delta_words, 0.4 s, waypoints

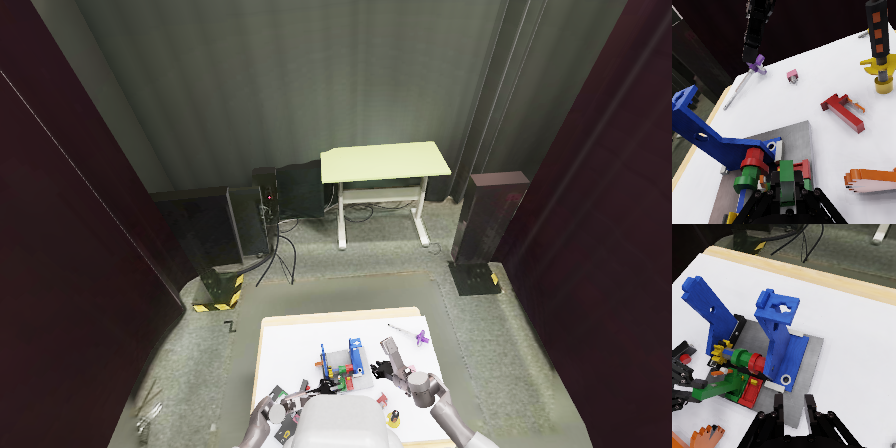R 113 1219 435, -48 70 53, 84 19 51, 20. L -35 1293 381, 87 32 37, 22 40 -89, 13. Camera 1386, -2 71 71, 100 3 0

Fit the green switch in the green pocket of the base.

R right 0 tipaway 0 open 1 L right 7 down 1 near 1 tipnear 1 tipleft 5 close 13
